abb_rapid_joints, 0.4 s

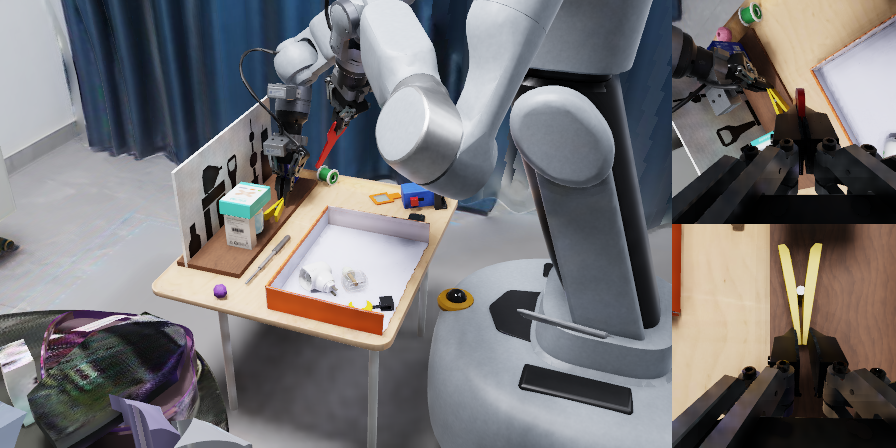R joints -9 79 -57 21 17 6 -55, 536 -80 26, -4 44 -90, 100 1 -4, 10. L joints 42 -59 23 -117 51 23 70, 379 -7 241, 32 -36 -88, -77 45 -46, 4. Camera -54 1102 756, 32 -80 -51, -93 -36 -1
T_ROB_R: MoveAbsJ [-9.3,78.8,-56.5,21.4,17.2,6.3,-54.7], vmax, fine, tool0;
T_ROB_R: g_MoveTo 10.2;
T_ROB_L: MoveAbsJ [41.8,-58.7,23.1,-116.7,51.2,22.8,69.8], vmax, fine, tool0;
T_ROB_L: g_MoveTo 4.0;

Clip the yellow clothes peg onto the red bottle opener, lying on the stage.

T_ROB_R: MoveAbsJ [-9.3,78.9,-56.5,20.9,17.2,6.6,-54.7], vmax, fine, tool0;
T_ROB_R: g_MoveTo 0.0;
T_ROB_L: MoveAbsJ [35.8,-67.1,20.1,-102.8,47.3,26.4,74.8], vmax, fine, tool0;
T_ROB_L: g_MoveTo 0.0;
